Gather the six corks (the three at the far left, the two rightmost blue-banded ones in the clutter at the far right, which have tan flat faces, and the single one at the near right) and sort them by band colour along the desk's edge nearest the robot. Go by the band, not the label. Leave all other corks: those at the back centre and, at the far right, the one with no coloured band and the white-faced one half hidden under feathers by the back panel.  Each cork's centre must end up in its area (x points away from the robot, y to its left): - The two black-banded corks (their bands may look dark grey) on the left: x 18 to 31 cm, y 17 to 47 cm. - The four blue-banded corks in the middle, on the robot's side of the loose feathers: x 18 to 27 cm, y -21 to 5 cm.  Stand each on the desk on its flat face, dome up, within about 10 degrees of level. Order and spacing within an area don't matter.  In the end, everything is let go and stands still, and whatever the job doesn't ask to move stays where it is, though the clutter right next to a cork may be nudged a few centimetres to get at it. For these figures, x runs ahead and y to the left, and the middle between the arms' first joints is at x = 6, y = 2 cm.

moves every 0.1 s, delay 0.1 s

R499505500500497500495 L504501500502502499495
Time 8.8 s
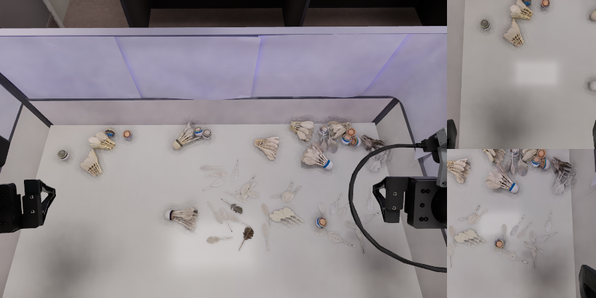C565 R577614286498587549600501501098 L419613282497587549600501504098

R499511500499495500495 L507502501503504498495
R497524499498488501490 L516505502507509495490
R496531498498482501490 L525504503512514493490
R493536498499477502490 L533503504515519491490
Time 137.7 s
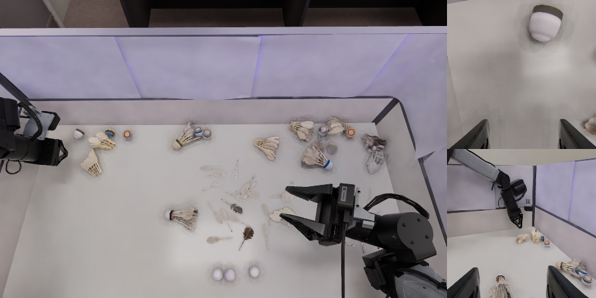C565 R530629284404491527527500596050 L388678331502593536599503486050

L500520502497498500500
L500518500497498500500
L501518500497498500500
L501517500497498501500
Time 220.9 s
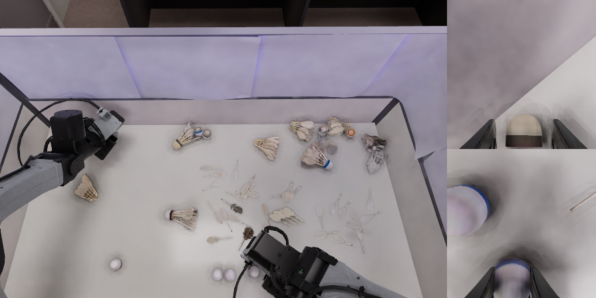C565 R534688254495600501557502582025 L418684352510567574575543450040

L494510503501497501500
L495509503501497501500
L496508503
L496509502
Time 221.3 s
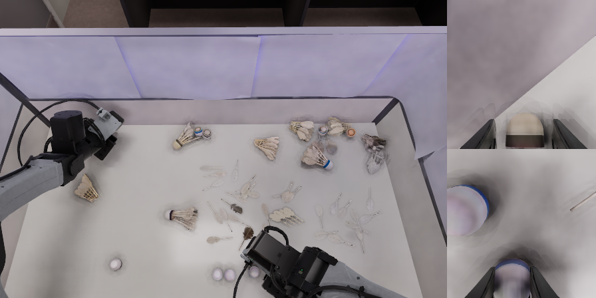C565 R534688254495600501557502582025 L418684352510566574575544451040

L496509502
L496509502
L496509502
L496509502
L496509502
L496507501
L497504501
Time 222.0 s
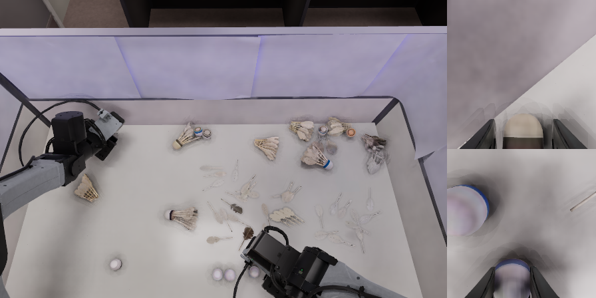C565 R534688254495600501557502582025 L417685353509566575575544452040

L498504499
L499504499
L499504498
L499504498
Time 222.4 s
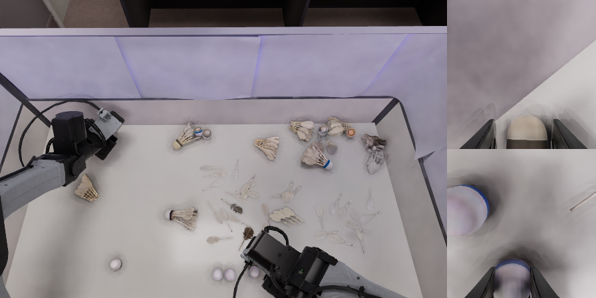C565 R534688254495600501557502582025 L417685353508566575576545453040

L499504498
L499504498
L499504498
L499504498
L499504498
R500500500500500500518 L499504498499500499495
R500500500500500500518 L500503498499500500495
R500500500500500500511 L500503498499500500490
L500503498499500500490
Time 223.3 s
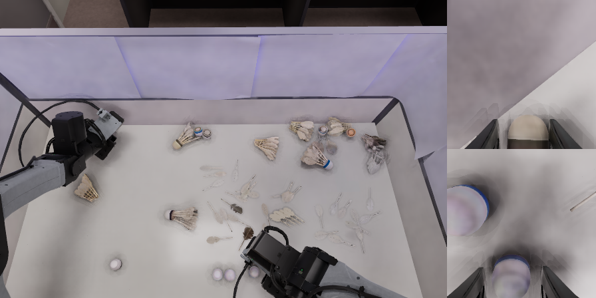C565 R534688254495600501557502582042 L417686353508566575576545453032

L500502498499500500490
L501501498499500500490
L501501498499500500490
L501501498499500500495
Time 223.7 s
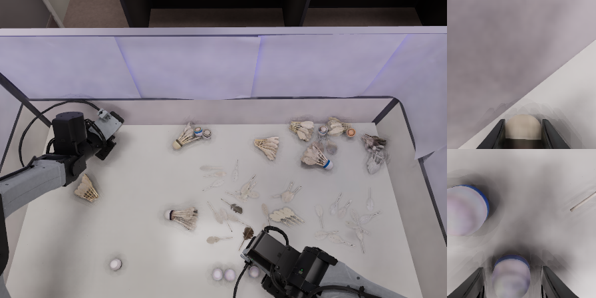C565 R534688254495600501557502582042 L416686353508566575576545453025

L501501498499500500495
R501495500 L501495497499500500495
R501489499 L501489496499501500505
R504475497 L501474493
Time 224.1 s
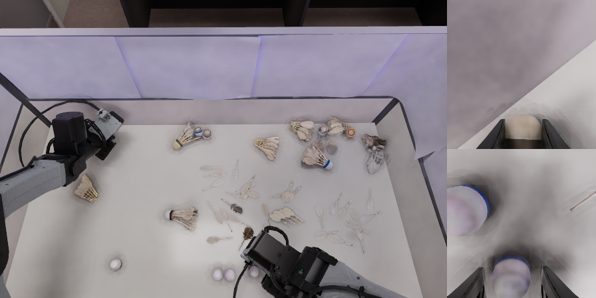C565 R535687254496600501557502582042 L416686353508566575576544453025

R505461496 L502459489
R505450498500499502500 L502442486
R506448498500499502500 L503428488
R505455501501498505509 L509427486505502499500
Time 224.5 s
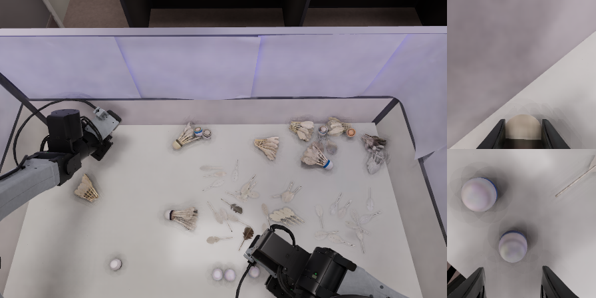C565 R535675254492600503556502583042 L416677350508568573576543452025

R503462506502497509509 L514433484507504500500
R498469512503496513505 L523448479510508500500
R491472517505495517500 L533461473512512501500
R487478515504495516500 L532474476511512501500
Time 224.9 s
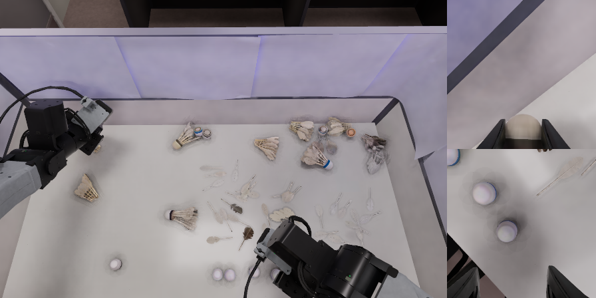C565 R536665258481598507555505583050 L421663343510563577574547452025

R482478518506494518500 L535471480515514501500
R480477520507493520500 L537464483519515500500
R480478520507494520500 L536460484520515500500
R480476520508494521500 L541456484522516500500
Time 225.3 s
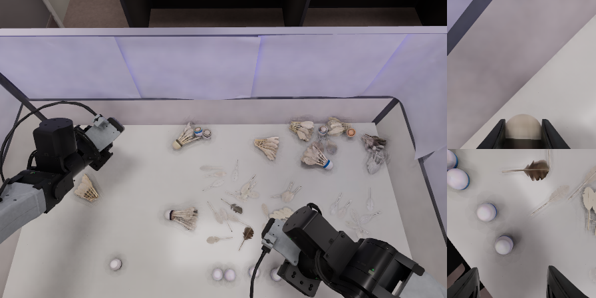C565 R534660262468594510552509585050 L429663336517559579569551448025

R479476520508493522500 L542454483524516500500
R481479518507493520500 L538459483522515500500
R481479518507493520500 L539459481522516499500
R480478519508493521500 L539457481523516499500
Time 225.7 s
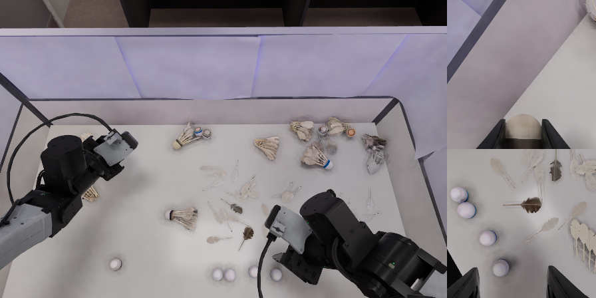C565 R531655268452587514548513587050 L439659331526548584561559447025

R481478517508493520500 L537458481522515499500
R481476518509493521500 L539457479523516499500
R480473519509493522500 L540456478524517499500
R481475518509494521500 L536459479522515499500
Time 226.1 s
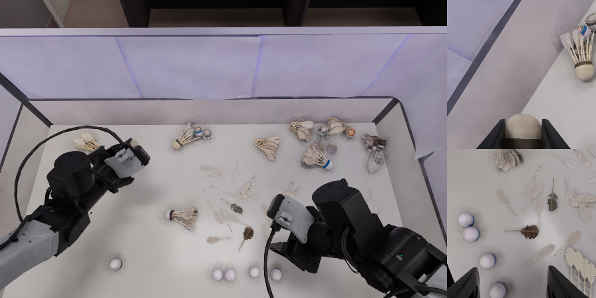C565 R527650273439577516543516589050 L449655325537536586554566448025

R481473519510493522500 L538458477522516499500
R480472520510493523500 L539457475523516499500
R482473519510493521500 L536459476522515499500
R481473519510493521500 L537459474522516499500
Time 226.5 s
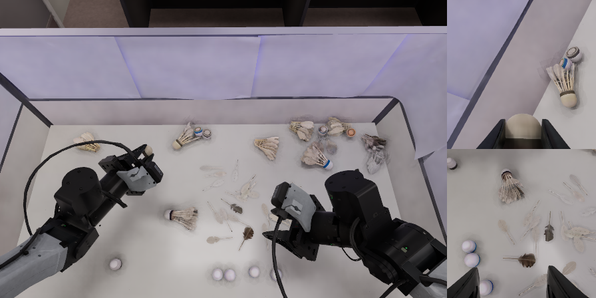C565 R524644279425564519538517591050 L460651319548526584546574451025

R481474520509493522500 L537459473523516498500
R483478518508493520500 L534461474522515498500
R483476520508494521500 L536461472522515498500
R483473520509493522500 L537462471522515499500
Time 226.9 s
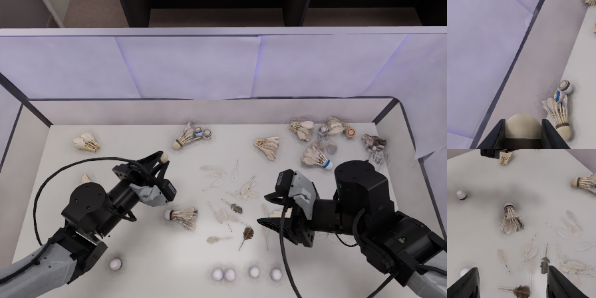C565 R520639284415549520532517593050 L470645313559514580540581457025

R484474518509494521500 L534467472520514499500
R485475518509494520500 L534471471520515500500
R484475517509494520500 L535474470520515500500
R486477516508495518500 L532477472518514500500
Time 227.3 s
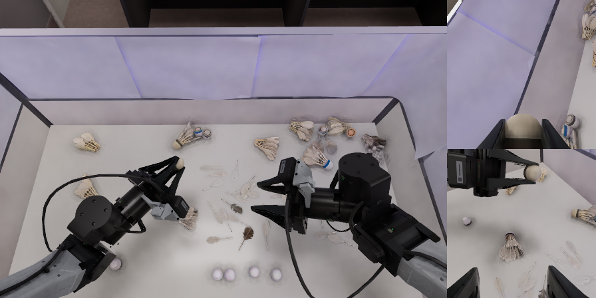C565 R516634289407533519526516595050 L481639307568502573535587465025

R486482512507496515500 L532477472518514500500
R487486508506496511500 L529476474518513500500
R488489506505497509500 L528477476517512499500
R490492505504497507500 L525476480515511499500
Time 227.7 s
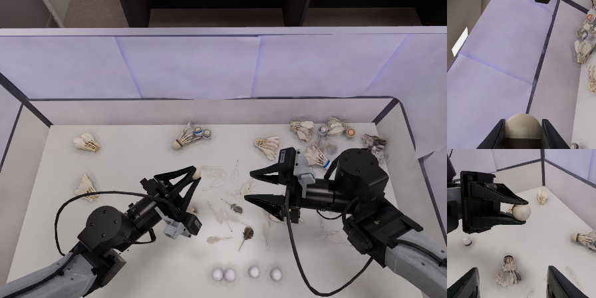C565 R513632293404522519523516596050 L489638300576496564529591471025

R491494504503497505500 L522476485514509498500
R491496501503497504500 L519477488513508497500
R491497500502497503500 L518480489511507497500
R492496500503498503500 L516483490510506498500
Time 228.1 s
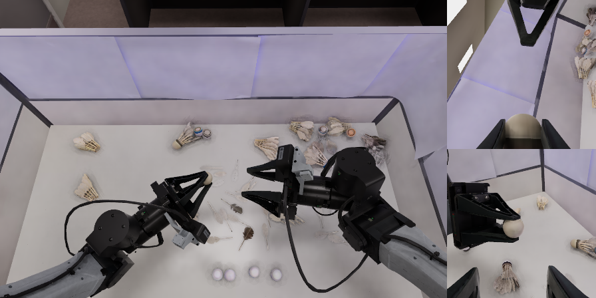C565 R512631294404520519522516596050 L495637298580492559527593475025

R493497501502498503500 L515482490509506498500
R494497502502498502500 L512481491509505498500
R495498502502499502500 L512484493508504497500
R495497501502499502500 L512487495507504498500
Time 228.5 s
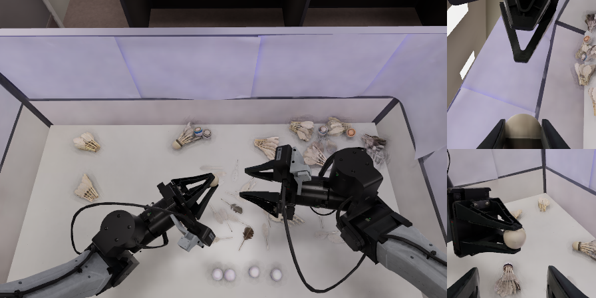C565 R511632294404519518521516596050 L497636297582491557527594477025

R495496501502499502500 L511488496506503498500
R495496501502499502500 L508486495506503498500
R496497502503499502500 L506483494506503497500
R496497502503499502500 L505483494506503497500
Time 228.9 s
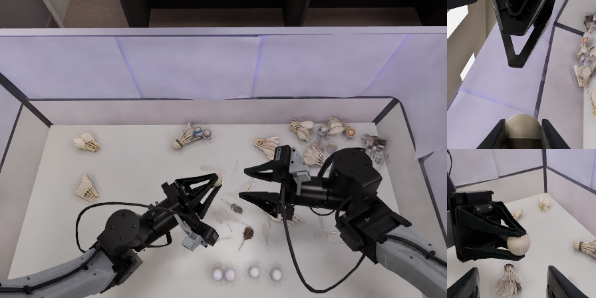C565 R511631294404519518521516596050 L499637297582491557526594478025

R496497502503499502500 L505484495506503497500
R496497502502499502500 L505485495506503497500
R496497502502499502500 L505485495505503498500
R497498501 L505485494505503498500
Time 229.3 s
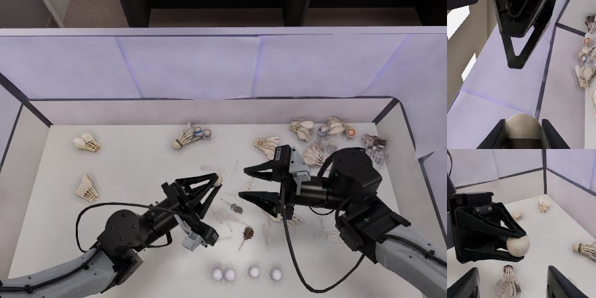C565 R511631294403519518521515597050 L499637298582490557526594478025

R497497501 L505484494505503498500
R497497500 L505484494505503498500
R497498500 L505484494505503498500
R497498500 L505484494505503498500
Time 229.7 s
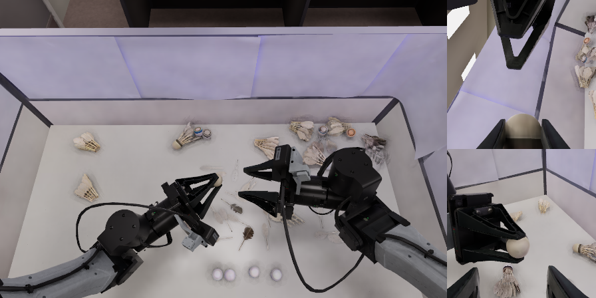C565 R511631294403518518521515597050 L499637298582490557526594478025

R498498501 L505484494505503498500
R498498501 L504485495505503498500
R498498501 L502488496504502498500
R498498501 L500490497503501498500
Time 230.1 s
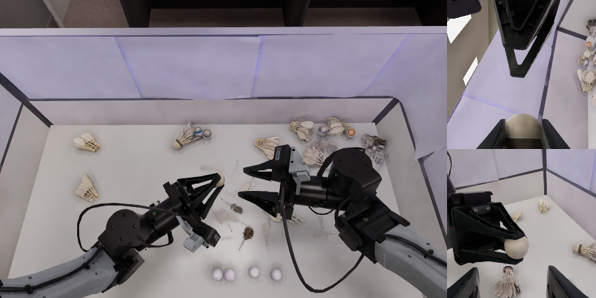C565 R511631294403518518521515597050 L500635297583489554526594480025

R498498501 L500491498
R498498500 L499492498
R498498500 L499492498
R499498499 L499492498
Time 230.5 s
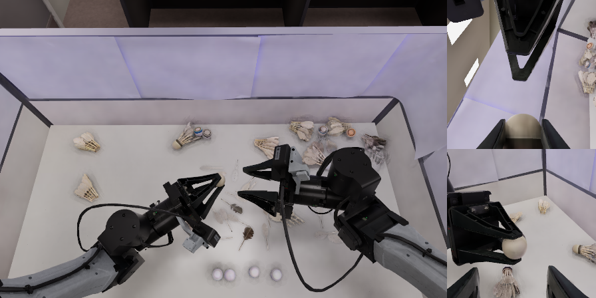C565 R510631294403517518521515597050 L500635297583488554527594480025

R499498499 L499492498
R499499499 L499493498
L500493498
R499499499 L499492498
L499493498
L499493498
L499493498
L499493498
R496500500 L499493498
R493502501500499499500 L499493498
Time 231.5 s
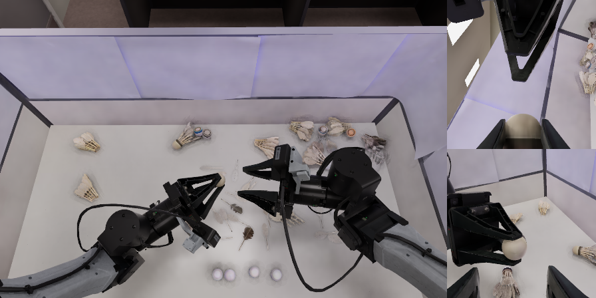C565 R510631294403517518520514597050 L500635297583487554527594481025

R486504503500499498500 L499494499
R481504505500499497500 L499495499
R486502506 L499496499
R488503506501502497500 L499496499
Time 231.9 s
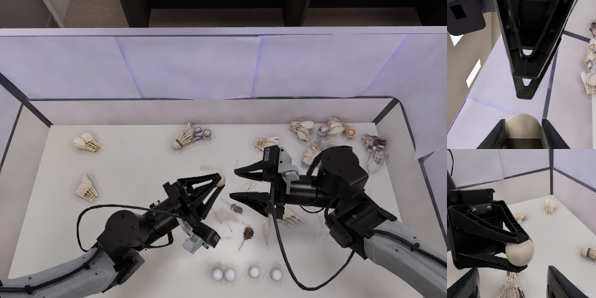C565 R505633294403518514517516597050 L500634296583487554527594481025

R490504507501502497500 L499496499
R489504507501502497500 L499496499
R492503507501502498500 L500498499
R494502507501503498500
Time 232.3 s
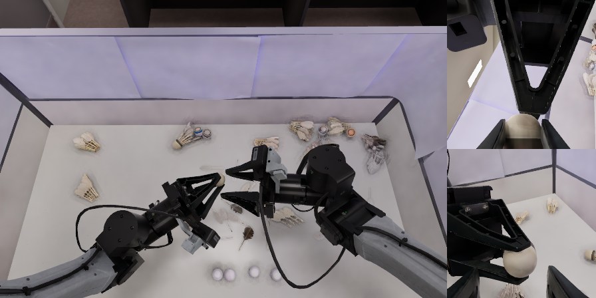C565 R502634294403520513517516597050 L500633296583486554528594482025

R494501507501503499500
R492500507
R493500506
R493498507
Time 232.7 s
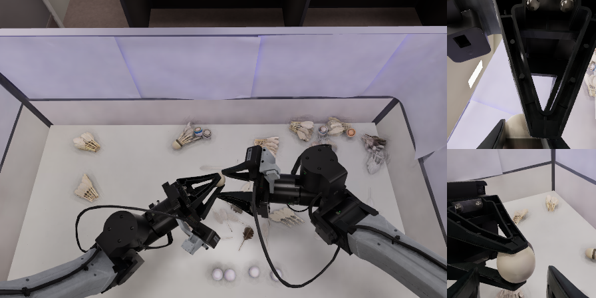C565 R500636295403521514518516597050 L500633296583486554528594482025

R494496507502502500500
R494496506
R495496505 L501502499
R495496504 L502502498
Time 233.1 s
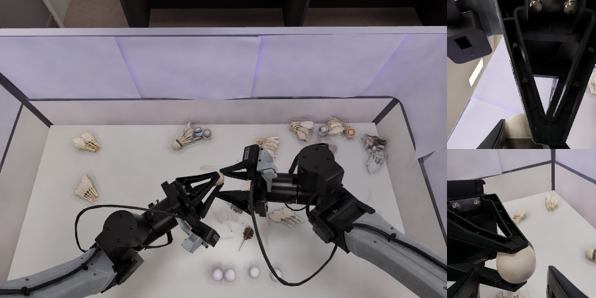C565 R499636295403521514518516597050 L499633297582486555528594482025

R495496504 L502502498
R496496503 L502502498
R496497502 L503502497
R497497502 L503502497
